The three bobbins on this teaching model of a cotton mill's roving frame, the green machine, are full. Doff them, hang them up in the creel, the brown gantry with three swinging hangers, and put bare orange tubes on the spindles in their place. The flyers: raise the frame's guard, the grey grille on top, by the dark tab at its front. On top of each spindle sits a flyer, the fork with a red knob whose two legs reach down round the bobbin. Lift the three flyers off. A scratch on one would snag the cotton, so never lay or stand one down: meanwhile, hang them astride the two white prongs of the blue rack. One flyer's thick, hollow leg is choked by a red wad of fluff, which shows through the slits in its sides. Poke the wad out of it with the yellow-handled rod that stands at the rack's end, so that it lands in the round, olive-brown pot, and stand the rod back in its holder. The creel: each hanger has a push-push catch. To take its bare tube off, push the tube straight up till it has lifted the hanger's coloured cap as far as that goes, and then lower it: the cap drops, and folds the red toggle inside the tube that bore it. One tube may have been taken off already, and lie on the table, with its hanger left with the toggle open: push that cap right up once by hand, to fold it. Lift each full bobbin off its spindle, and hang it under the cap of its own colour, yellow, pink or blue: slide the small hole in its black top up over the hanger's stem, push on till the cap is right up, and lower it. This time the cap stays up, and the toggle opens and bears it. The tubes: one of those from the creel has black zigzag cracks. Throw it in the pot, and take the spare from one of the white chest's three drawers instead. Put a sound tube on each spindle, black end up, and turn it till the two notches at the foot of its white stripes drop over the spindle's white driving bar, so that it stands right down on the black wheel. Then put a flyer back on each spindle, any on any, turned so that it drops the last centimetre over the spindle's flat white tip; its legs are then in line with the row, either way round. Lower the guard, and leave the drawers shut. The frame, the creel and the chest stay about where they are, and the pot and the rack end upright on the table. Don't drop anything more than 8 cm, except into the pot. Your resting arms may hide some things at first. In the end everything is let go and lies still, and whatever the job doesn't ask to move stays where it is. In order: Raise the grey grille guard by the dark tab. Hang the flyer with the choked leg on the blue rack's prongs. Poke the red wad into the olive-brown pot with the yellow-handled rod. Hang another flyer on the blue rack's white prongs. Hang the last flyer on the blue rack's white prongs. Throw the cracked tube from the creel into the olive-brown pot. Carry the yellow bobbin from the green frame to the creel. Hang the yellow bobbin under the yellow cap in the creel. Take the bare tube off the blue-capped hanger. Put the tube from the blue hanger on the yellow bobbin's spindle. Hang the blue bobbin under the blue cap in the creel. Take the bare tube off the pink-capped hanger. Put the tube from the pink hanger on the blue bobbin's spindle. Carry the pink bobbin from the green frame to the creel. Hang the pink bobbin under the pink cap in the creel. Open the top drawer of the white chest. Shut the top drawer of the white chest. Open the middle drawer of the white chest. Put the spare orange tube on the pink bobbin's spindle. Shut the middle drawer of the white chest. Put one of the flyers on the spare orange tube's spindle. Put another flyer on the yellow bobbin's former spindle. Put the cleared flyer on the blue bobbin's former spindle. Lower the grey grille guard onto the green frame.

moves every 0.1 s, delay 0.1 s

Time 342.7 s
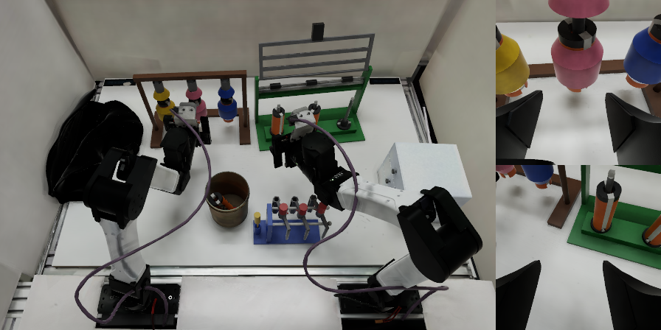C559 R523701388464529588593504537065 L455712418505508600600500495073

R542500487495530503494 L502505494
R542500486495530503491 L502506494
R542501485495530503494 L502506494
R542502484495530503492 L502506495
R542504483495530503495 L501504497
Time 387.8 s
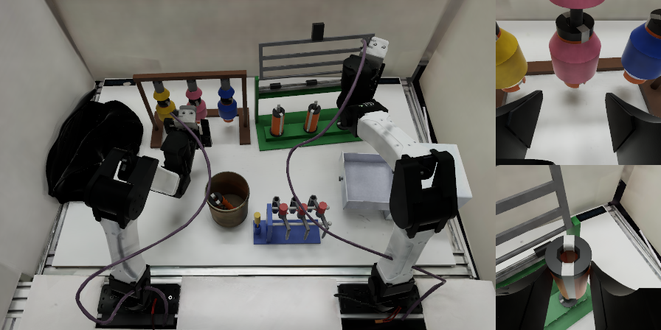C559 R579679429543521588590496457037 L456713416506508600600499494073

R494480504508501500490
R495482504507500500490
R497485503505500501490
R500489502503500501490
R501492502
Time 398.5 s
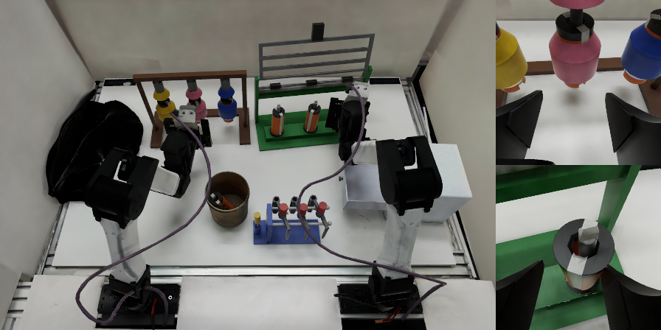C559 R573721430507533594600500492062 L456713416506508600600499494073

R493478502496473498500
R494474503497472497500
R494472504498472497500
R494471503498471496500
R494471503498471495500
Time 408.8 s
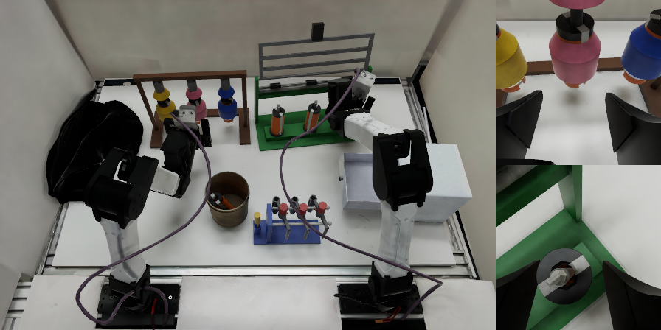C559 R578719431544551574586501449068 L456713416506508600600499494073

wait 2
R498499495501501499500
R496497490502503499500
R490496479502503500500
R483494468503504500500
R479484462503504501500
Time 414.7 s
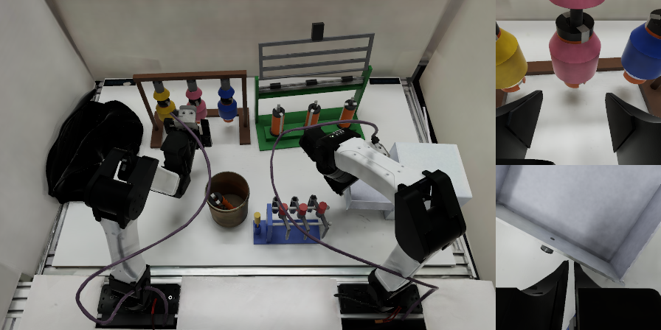C559 R567717361556579526544498410007 L456713416506508600600499494073

R546494506511509482500
R548494505512510482500
R546493505512511483500
R533493507510508487500
R528493507509507488500
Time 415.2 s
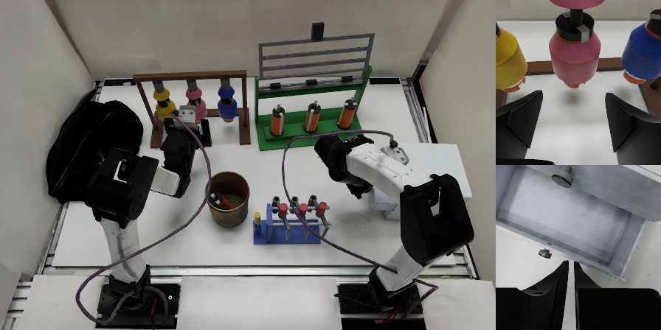C559 R584717359573565523533496406007 L456713416506508600600499494073

R524494507508506489500
R524497505507506490500
R519497505506505492500
R516499505505504493500
R513500505504503494500
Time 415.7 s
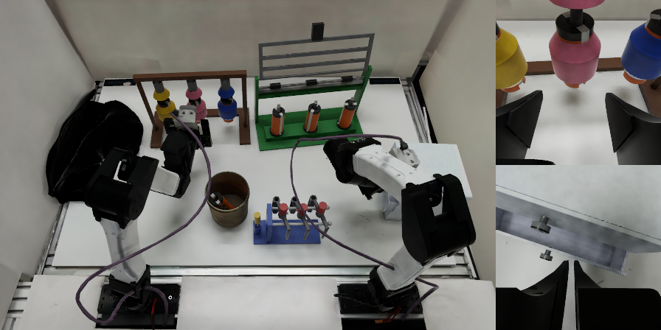C559 R591716359579557521527497404007 L456713416506508600600499494073

R512501504503503495500
R511502504502502496500
R510503504501500498500
R510503504502500499500
R510501505504501499500
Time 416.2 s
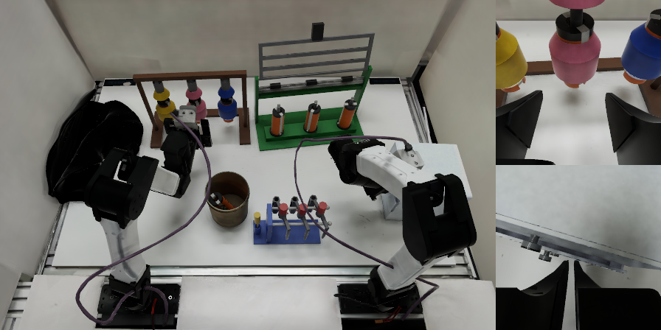C559 R595717358581556518524496403007 L456713416506508600600499494073

R507498507505500499500
R503497508504500499500
R502497507503500499500
R502497507503500499500
R502497506503500499500
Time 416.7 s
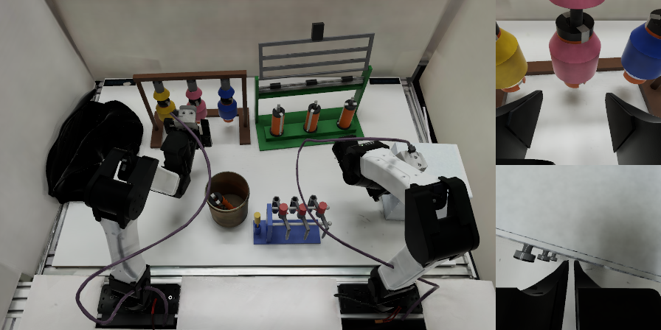C559 R596717359581556519524497403007 L456713416506508600600499494073

R502497506503500499500
R502497506503500499500
R502498505
R502498504
R502498502
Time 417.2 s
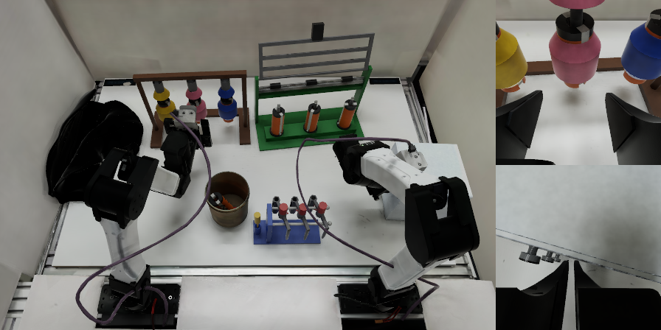C559 R596717360581555520524499403007 L456713416506508600600499494073

R501498501
R501498500
R501498500
R501498500
R501498500
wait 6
R494499501501501500500
R487500501502502501500
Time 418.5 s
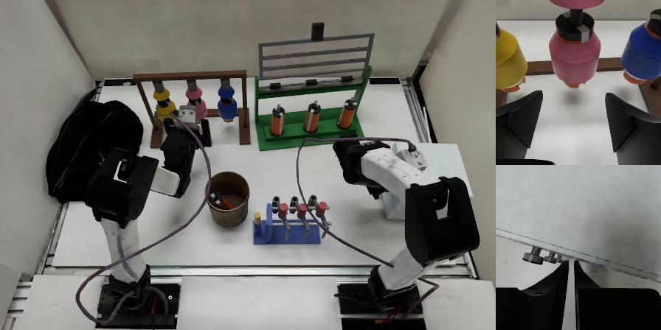C559 R596717360581555520524500403007 L456713416506508600600499494073

R475498500498494501500
R465498499493486501500
R460500496491478503506
R462497496492475504506
R467493493493473505508
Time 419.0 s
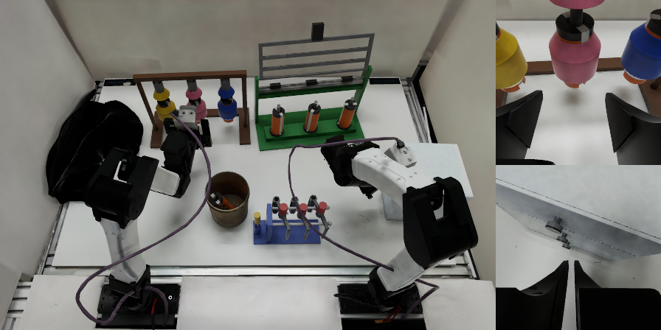C559 R588712361579552532538498408011 L456713416506508600600499494073

R468495490494471506500
R468499488493469505506
R467503488492468506500
R466504487492467506506
R465505487492467507500
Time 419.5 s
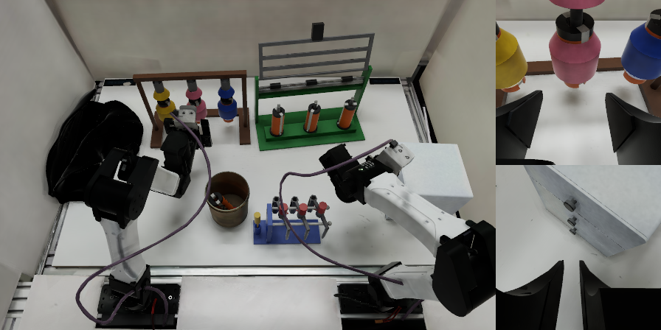C559 R583705356566551555565497424018 L456713416506508600600499494073

R465505486492466507506
R465505486492465507500
R465506486492464506507
R463505485493463506500
R462505485493462505506
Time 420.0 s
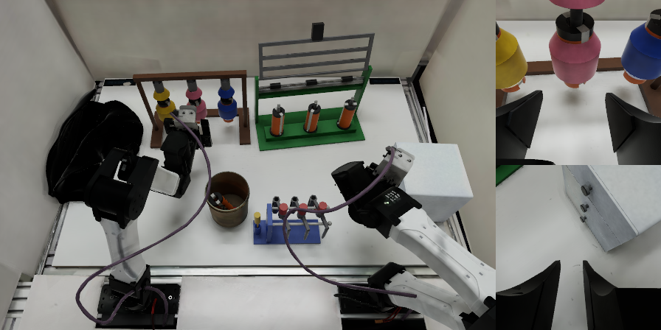C559 R578700350545552573586498449027 L456713416506508600600499494073

R461504485493461505500
R461504485494461504506
R460503485494460504500
R459503485495459504506
R459502485495459503500
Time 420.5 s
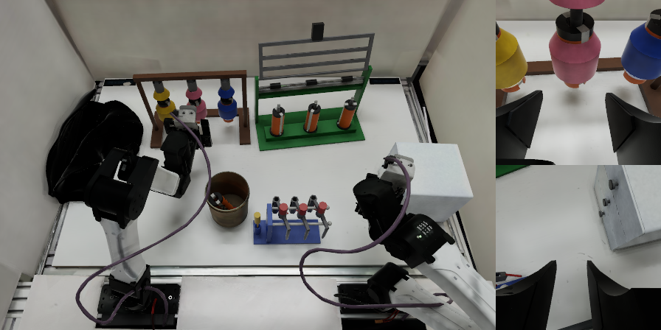C559 R574694344517551585598501480034 L456713416506508600600499494073

R458503485495458502506
R458503485495458502500
R459501485497458502506
R458498485498457503500
R456496486500455503505
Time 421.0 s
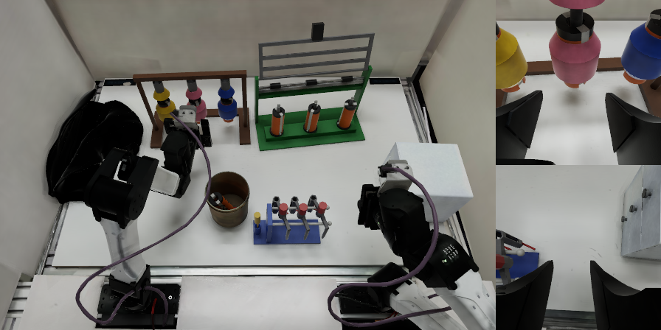C559 R569692339489550586599500513042 L456713416506508600600499494073

R455494486501454503500
R453491487503453504500
R452489488505452505500
R451486488507451506500
R450484489508450507500
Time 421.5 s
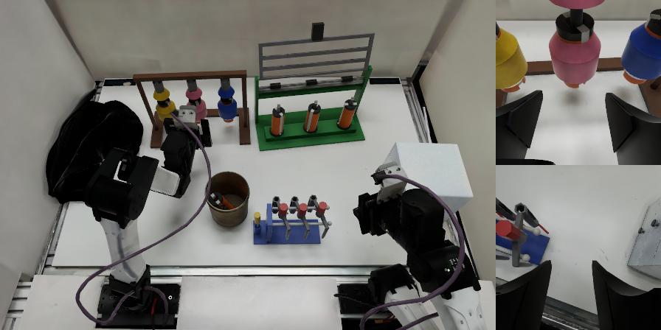C559 R565692336466551579591497541045 L456713416506508600600499494073

R450484490509449507500
R451485491510449507500
R454486493511452508500
R457486494511455509500
R461488494510460510500
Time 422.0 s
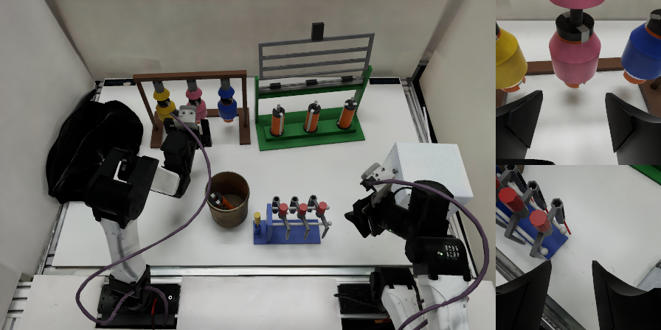C559 R558693336439550562569494572045 L456713416506508600600499494073

R466490495508466510500
R469491495506471511500
R472489495506476511500
R475491495503480511500
R478493495500484511500
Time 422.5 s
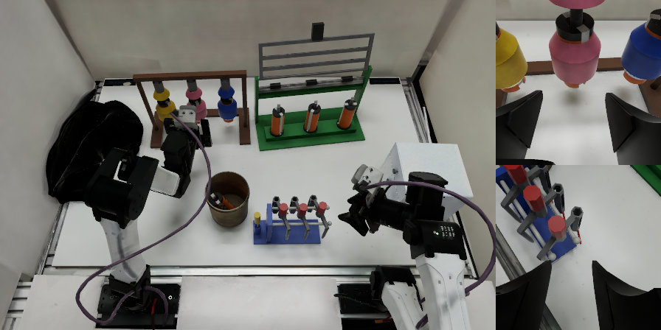C559 R554695336428549550553492584045 L456713416506508600600499494073

R479495496498486512500
R480493495499487512500
R480491495500487512500
R479489494501487512500
R479489494501488512500
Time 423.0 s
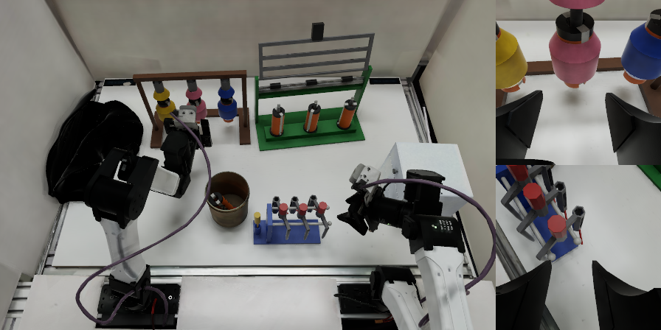C559 R553696337428550548552493585045 L456713416506508600600499494073

R480489494501488512500
R480489494501488512500
R481489495501489512500
R483490495501490511500
R486490495502492509500
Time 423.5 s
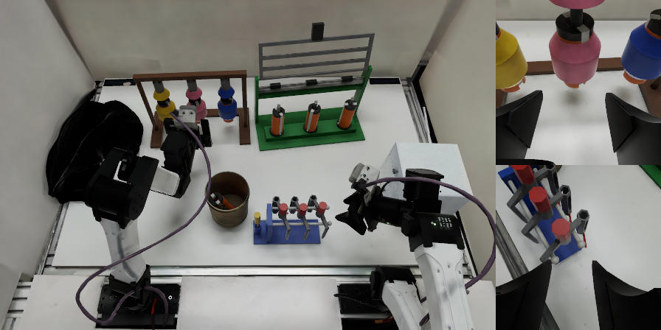C559 R552695337424547544549496587045 L456713416506508600600499494073

R488491495502493507500
R491493495501494506500
R493495496501496504500
R495497497500497503500
R498499498
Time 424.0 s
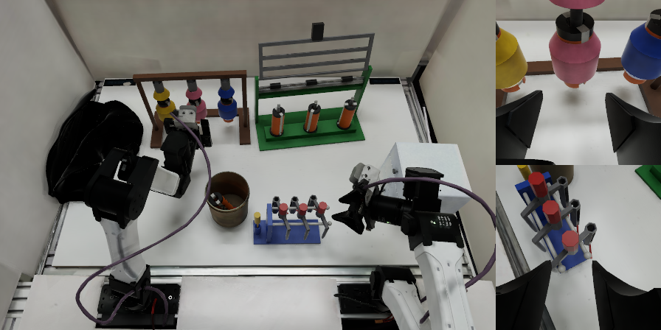C559 R549693336419542541544497590045 L456713416506508600600499494073

hold
hold
hold
R501502500
R501502500
R501502500
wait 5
R499504502497503499500
R497506504494506500500
R492508508495506500500
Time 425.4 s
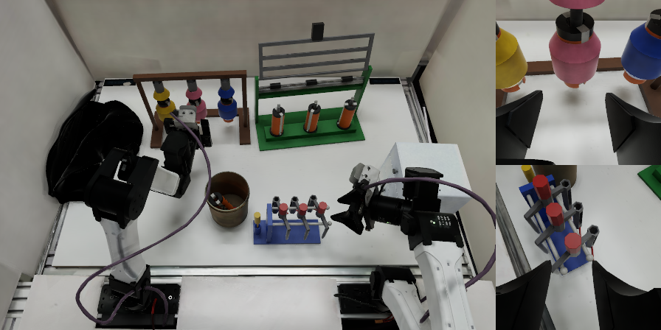C559 R548694335418542539543500590045 L456713416506508600600499494073

R489505514497507500500
R486501517501505500500
R486497519504504500500
R490496519505504500500
R493498517505504501500
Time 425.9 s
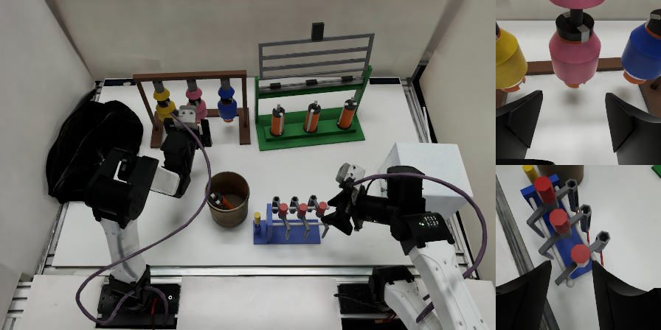C559 R542698337418544537542503591045 L456713416506508600600499494073

R496500514505503501500
R496502511505502501500
R497499509505502501500
R497499508505501501500
R498500508505502501500
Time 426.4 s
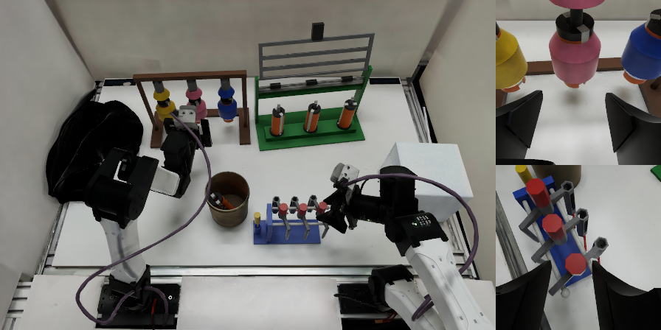C559 R541700338418544538542501591045 L456713416506508600600499494073

R498501508504502501500
R498499507504501501500
R498495507504501501500
R499493507504502501500
R499493506504502501500
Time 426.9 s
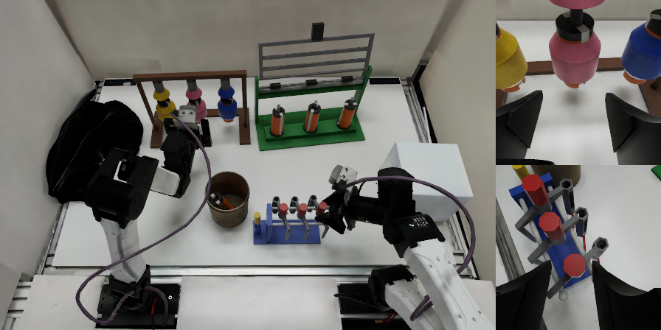C559 R540702339418543538542501591045 L456713416506508600600499494073

R499494506503502501500
R499494506503502501500
R500495505
R500496504
R500498502501501500460
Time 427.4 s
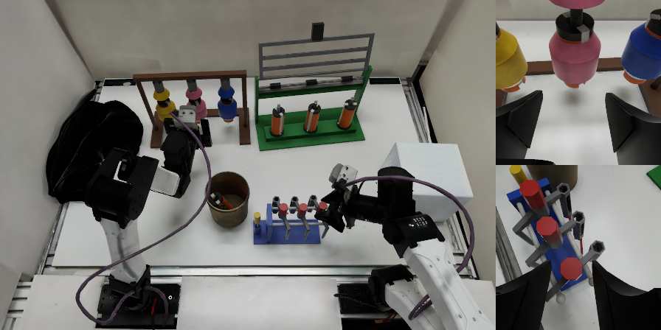C559 R540701340418542540543499590045 L456713416506508600600499494073

R500499501500500500460
R500500500500500500468
R500500500500499500482
R500499500501499500482
R500500500500499500482
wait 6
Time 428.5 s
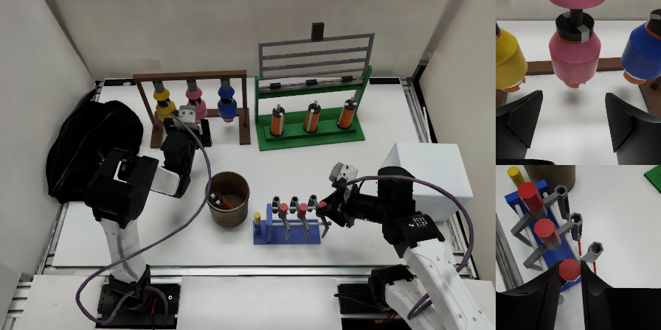C559 R540701340418542540544499590020 L456713416506508600600499494073

hold
hold
hold
hold
hold
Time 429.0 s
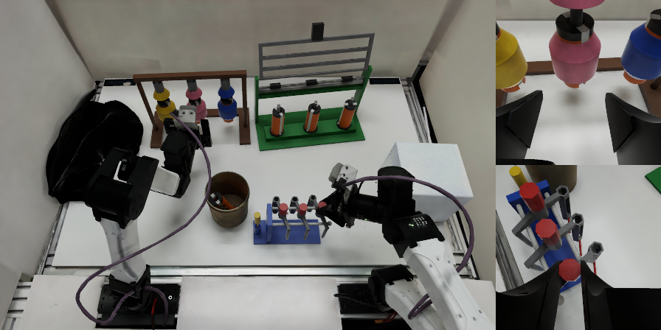C559 R540701340418542539543499590020 L456713416506508600600499494073

R500493500
R501486500500501499490
R501472500
R500458500
R501449501
R502448500
R504456500498504499490
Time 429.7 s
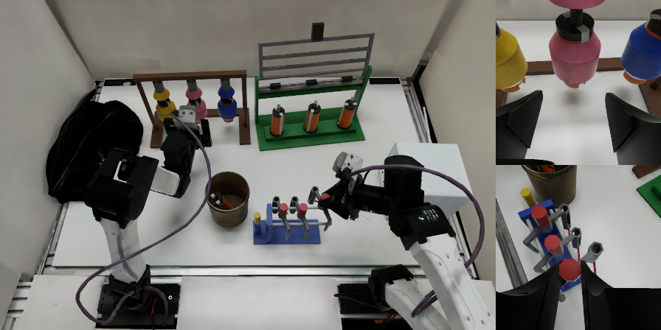C559 R540685341418540540543497590020 L456713416506508600600499494073

R505464500496506499490
R513475510494514498490
R520481520493521498490
R526484532493528499490
R529486539494532499490
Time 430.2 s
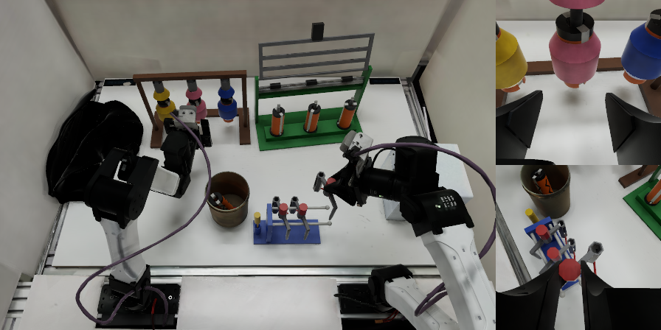C559 R543674345423543547552500585020 L456713416506508600600499494073

R529485543497533500490
R529482547499533500490
R523483538502527500490
R524478541505527501490
R524476544506528501490
